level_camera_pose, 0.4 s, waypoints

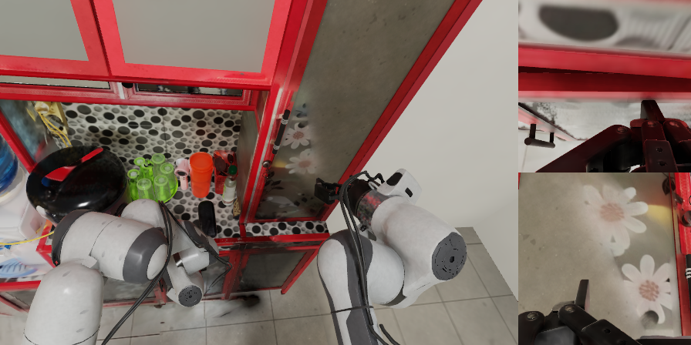R 282 558 441, -17 57 80, -98 1 -21, 87. L -80 1216 454, -10 80 59, 98 -2 20, 0. Camera 1095, 13 78 61, 99 -17 0
R571640360483557580402501479087 L480804363490580559598498520000

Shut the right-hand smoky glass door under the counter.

R571640360483557580402501479088 L479806367492579561599500513000
